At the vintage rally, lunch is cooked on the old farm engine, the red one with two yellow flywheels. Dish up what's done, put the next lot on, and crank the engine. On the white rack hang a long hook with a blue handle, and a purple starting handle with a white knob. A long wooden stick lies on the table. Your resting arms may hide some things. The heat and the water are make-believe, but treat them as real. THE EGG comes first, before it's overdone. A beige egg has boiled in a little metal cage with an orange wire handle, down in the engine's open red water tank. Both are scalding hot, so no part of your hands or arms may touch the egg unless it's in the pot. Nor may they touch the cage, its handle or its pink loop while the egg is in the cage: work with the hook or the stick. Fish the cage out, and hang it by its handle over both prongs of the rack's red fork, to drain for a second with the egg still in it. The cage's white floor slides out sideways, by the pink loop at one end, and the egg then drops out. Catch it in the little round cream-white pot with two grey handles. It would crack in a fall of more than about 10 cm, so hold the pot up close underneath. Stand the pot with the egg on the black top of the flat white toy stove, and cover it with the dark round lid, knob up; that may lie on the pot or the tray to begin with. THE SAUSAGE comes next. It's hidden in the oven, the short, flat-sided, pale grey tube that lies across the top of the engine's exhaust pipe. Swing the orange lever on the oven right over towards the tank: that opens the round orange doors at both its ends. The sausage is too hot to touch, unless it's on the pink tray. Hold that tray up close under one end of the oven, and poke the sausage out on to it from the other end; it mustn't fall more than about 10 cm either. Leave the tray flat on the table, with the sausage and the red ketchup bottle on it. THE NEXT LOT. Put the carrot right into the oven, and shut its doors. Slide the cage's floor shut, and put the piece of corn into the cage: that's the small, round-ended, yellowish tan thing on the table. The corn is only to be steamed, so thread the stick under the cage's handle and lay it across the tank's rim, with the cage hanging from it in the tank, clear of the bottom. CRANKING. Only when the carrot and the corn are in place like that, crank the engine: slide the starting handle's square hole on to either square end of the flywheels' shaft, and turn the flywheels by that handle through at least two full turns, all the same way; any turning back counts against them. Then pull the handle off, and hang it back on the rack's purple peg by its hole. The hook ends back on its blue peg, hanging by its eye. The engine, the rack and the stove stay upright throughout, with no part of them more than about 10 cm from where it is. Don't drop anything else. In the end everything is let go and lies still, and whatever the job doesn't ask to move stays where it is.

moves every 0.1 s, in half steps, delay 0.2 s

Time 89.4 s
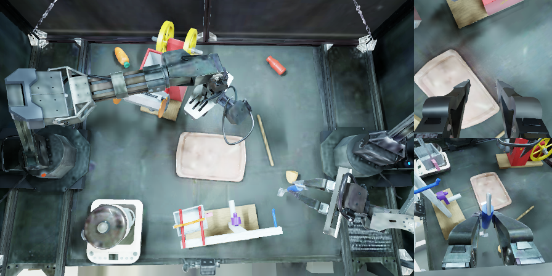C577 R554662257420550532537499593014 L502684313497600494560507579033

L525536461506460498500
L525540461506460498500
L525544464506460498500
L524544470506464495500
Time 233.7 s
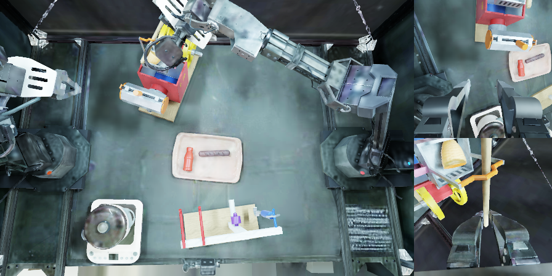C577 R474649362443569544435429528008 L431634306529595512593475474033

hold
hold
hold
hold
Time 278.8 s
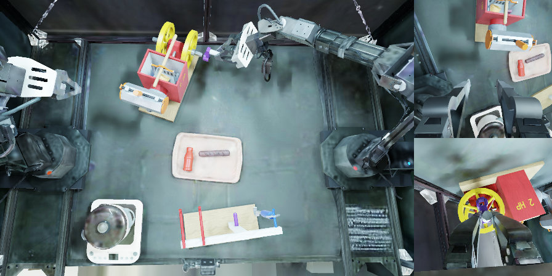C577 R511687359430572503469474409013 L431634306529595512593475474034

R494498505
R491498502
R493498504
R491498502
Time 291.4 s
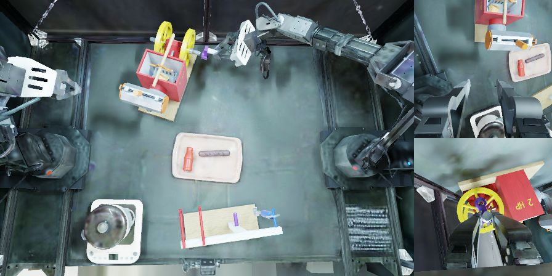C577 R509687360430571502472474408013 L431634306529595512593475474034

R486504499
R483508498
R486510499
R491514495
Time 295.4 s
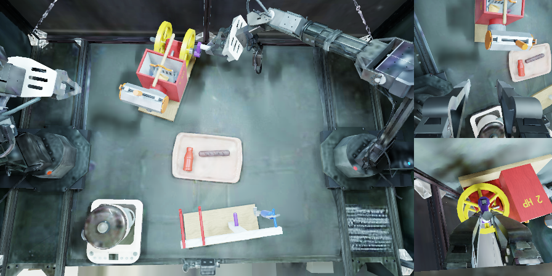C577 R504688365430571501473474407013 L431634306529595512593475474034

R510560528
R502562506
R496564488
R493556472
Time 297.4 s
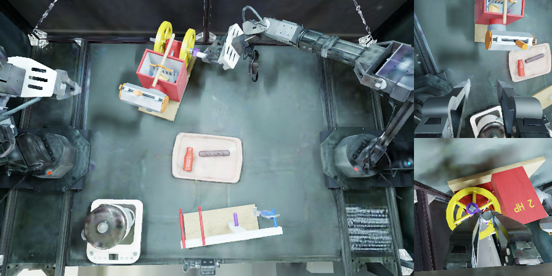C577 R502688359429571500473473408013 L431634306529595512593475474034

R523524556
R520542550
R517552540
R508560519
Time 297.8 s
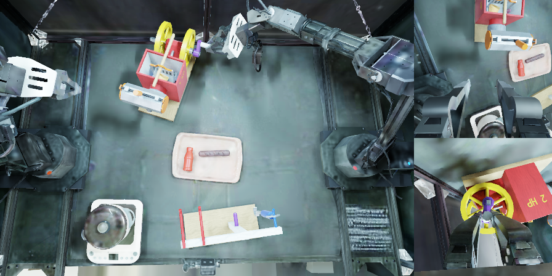C577 R504689367429570500473473408013 L431634306529595512593475474034

R504566505
R499564483
R496562470
R491552451
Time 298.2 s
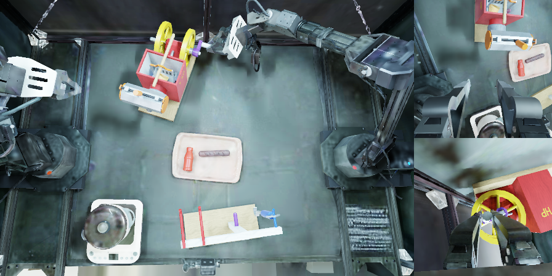C577 R505697370428570502472474407013 L431634306529595512593475474034

R486544439
R483526429497496497490
R481510423497494497490
R483484429499494498490
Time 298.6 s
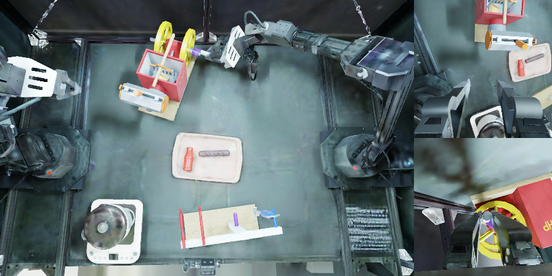C577 R504703366429570504469474409013 L431634306529595512593475474034

R487464443
R494450458
R500444474
R508442494
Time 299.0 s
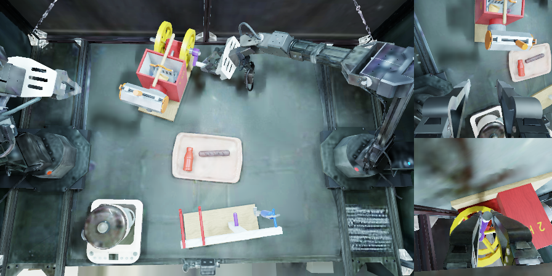C577 R500701356429571502471473408013 L431634306529595512593475474034

R513442513
R516448526
R520452538
R523464551
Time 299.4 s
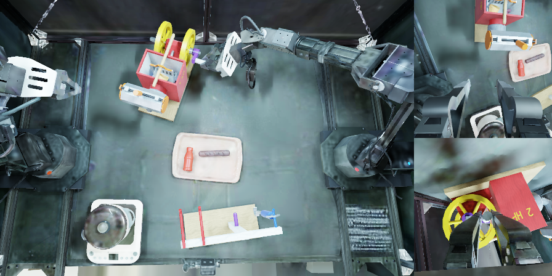C577 R500692355429571501471473408013 L431634306529595512593475474034

R525474559
R528494563
R524510558
R522530552
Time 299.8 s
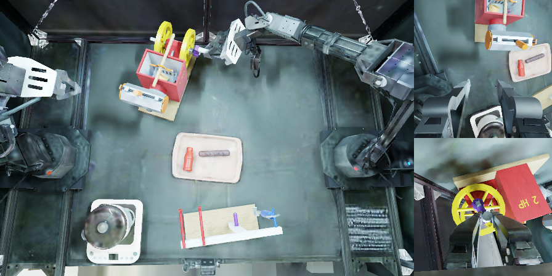C577 R503688362429571500472473408013 L431634306529595512593475474034

R523542551
R519556533
R517564517
R510568497
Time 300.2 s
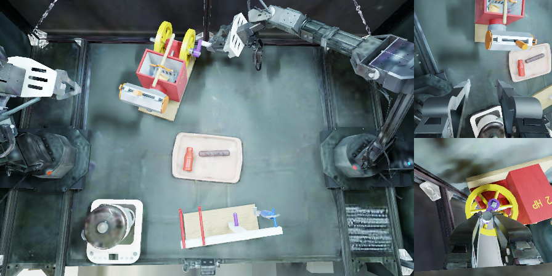C577 R505691369429570501473473407013 L431634306529595512593475474034

R506568479499502496490
R501564460
R498556447
R494542433496496495490
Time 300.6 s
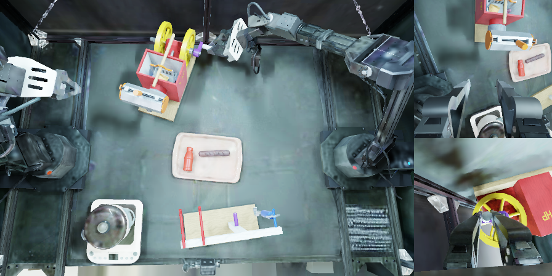C577 R505698370428569504471475408013 L431634306529595512593475474034

R490528421497494497490
R487502420497492497490
R490478428499494498490
R498460450
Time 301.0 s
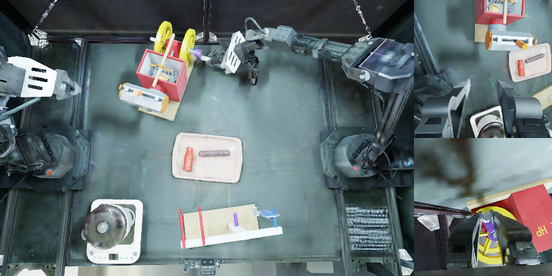C577 R504704362429570503470474408013 L431634306529595512593475474034

R504454463
R512448483
R517448496
R522452511
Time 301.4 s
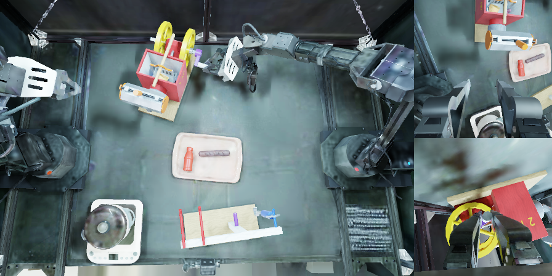C577 R502697354429570502471474408013 L431634306529595512593475474034

R520454522
R518462529
R518476529
R515480524
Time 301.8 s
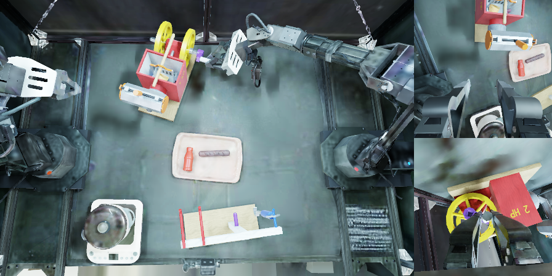C577 R504690355429571501472473408013 L431634306529595512593475474034

R513484523
R512488518
R512492518
R511492520
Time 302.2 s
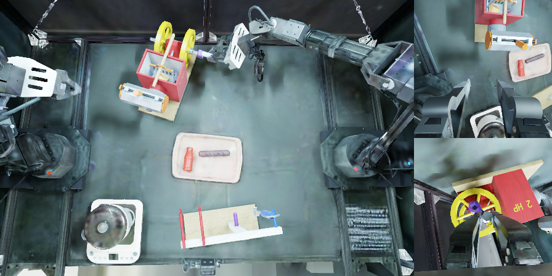C577 R505688358429571501472473408013 L431634306529595512593475474034

R512494521
R510496518
R506498513
R506498513
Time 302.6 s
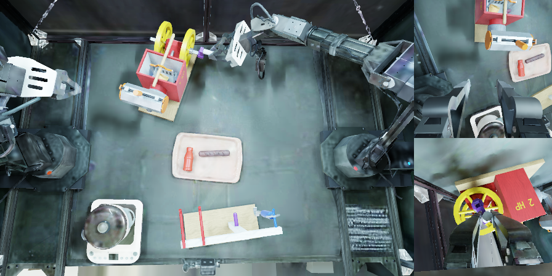C577 R506688359429571501472473408013 L431634306529595512593475474034

R506498513
R506498511
R505498509
R504498507
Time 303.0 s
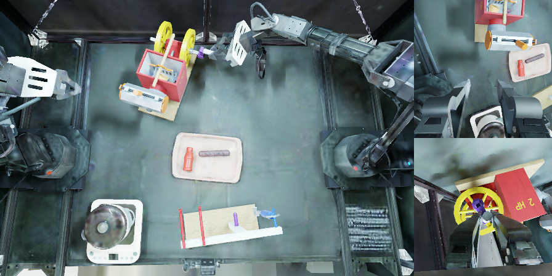C577 R506688360429571500472473408013 L431634306529595512593475474034

R504500507
R504500505
R504500505
hold
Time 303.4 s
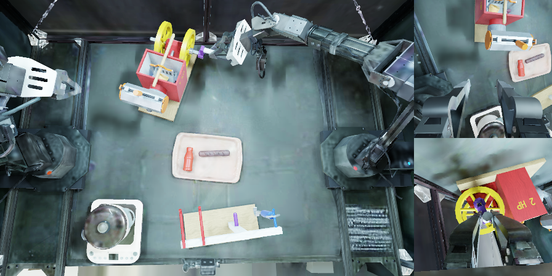C577 R507688360429571501472473408013 L431634306529595512593475474034

hold
hold
R497498497
R496500495
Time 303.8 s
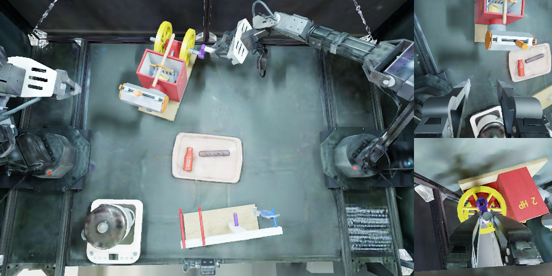C577 R507687361429571501472473408013 L431634306529595512593475474034

R496500495
R498502494
R501504494
R508504491
R514502489
R514504491
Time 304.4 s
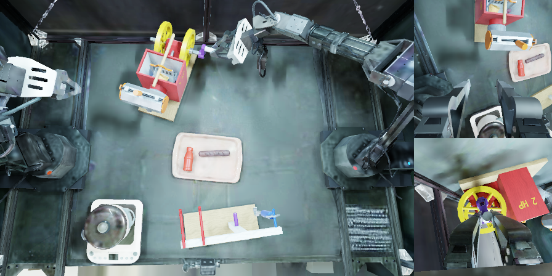C577 R507688361429570501472474408013 L431634306529595512593475474034

R516504492
R521506491
R521504491
R520506489
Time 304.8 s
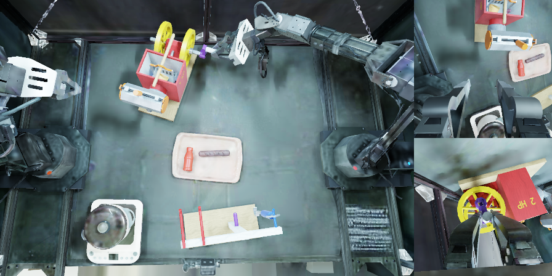C577 R508687361429570502472474408013 L431634306529595512593475474034

R522504489
R520506489
R515506493
R509508492
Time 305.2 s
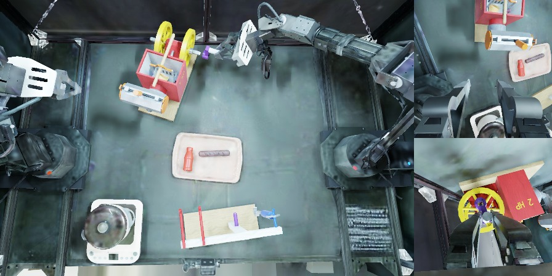C577 R511687360429570502472474408013 L431634306529595512593475474034

R509508492
R508508494
R507504496
R506504498
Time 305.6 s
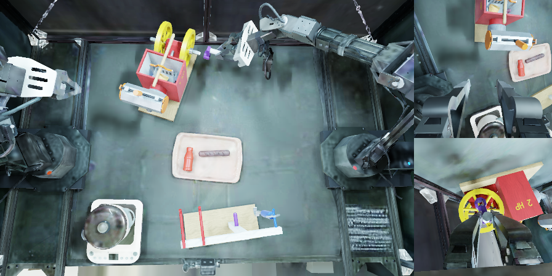C577 R511687360429570502472473408013 L431634306529595512593475474034

R503502497
hold
hold
hold
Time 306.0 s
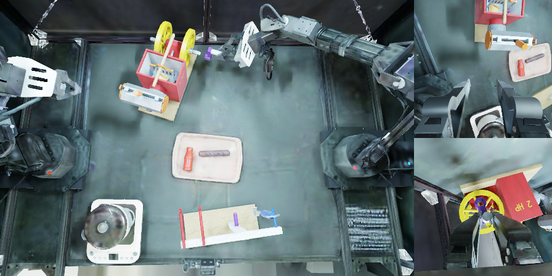C577 R512688359429571501472474408013 L431634306529595512593475474034

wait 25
R502502499502500499490
R503502495
R508498491504496499490
R510496484504494499490
R512494477509488498490
R512494470512484498490
R506494454517476496490
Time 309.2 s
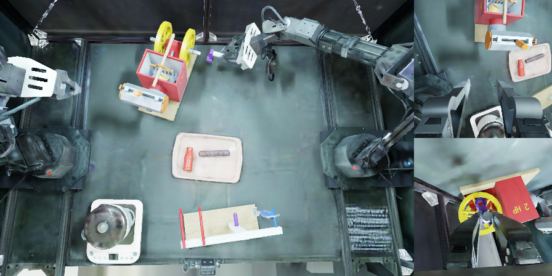C577 R514688358430571501474476407013 L431634306529595512593475474034

R504492445520470496490
R499492436524464498490
R498492434526464497490
R498492437526464500490
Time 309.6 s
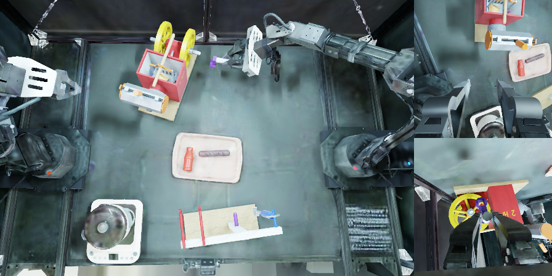C577 R516687351431573499487487402013 L431634306529595512593475474034

R498494437526464500490
R498494440525466503490
R496492438525466503490
R494492435525464505490
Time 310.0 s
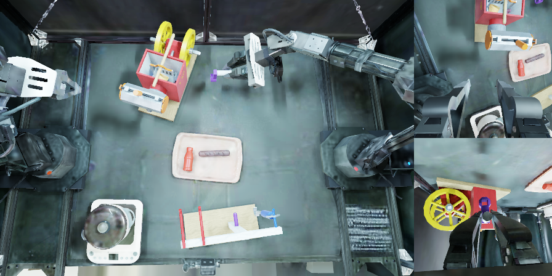C577 R517685341432573496509503400013 L431634306529595512593475474034

R495492437525464505490
R496494438523466507490
R496494438525466508490
R498496437523466509490
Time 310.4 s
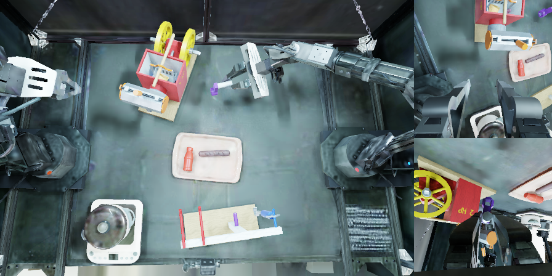C577 R517684331431572493530519406013 L431634306529595512593475474034

R498494437522466511490
R498494437522466511490
R498496437520466512490
R497494436520464515490
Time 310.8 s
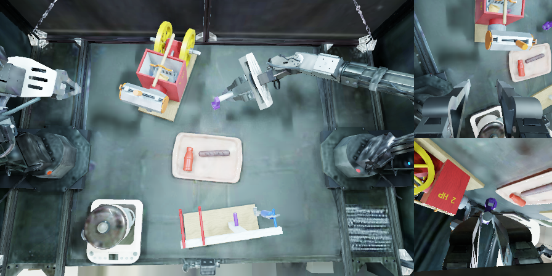C577 R517682322429569489546535419013 L431634306529595512593475474034

R497494436520464515490
R497494433517466515490
R497494433515466516490
R497494433515464519490
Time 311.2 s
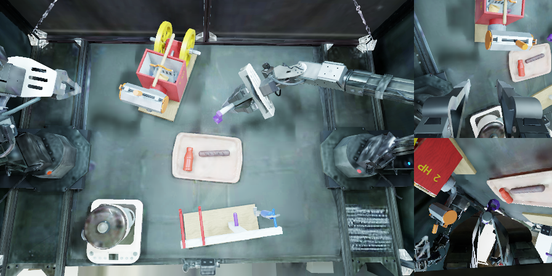C577 R517680312426564483558550436013 L431634306529595512593475474034

R498494432515464519490
R498494432514466520490
R498492432512466521490
R500494433511466522490
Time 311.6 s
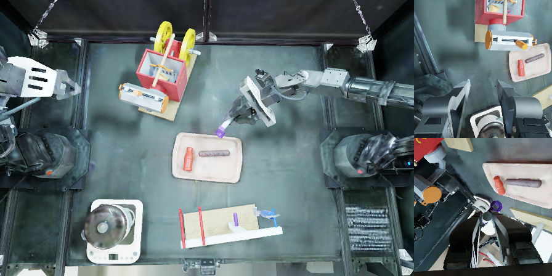C577 R516678302423558473563563455013 L431634306529595512593475474034

R501496432509464521490
R501494432508464522490
R501496432508466522490
R500502430506466523490
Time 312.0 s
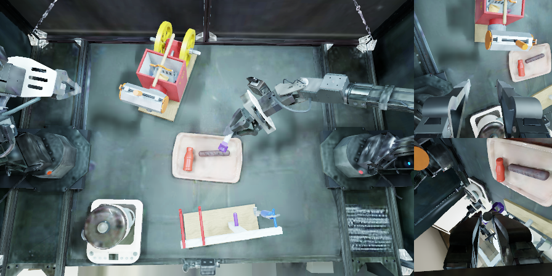C577 R516675291422550462561575474013 L431634306529595512593475474034

R500504430503464523490
R501502432501464523490
R501502432501464523490
R501500432499466524490
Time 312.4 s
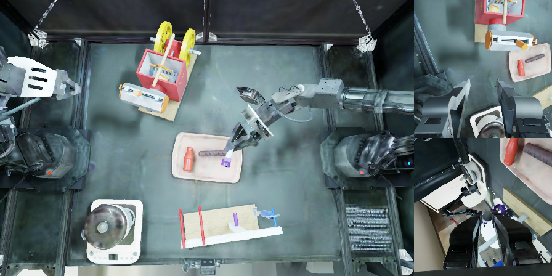C577 R516673280424540448551585491013 L431634306529595512593475474034

R498498432499466524490
R499496436499468524490
R501496438498470523490
R499496442497476518490
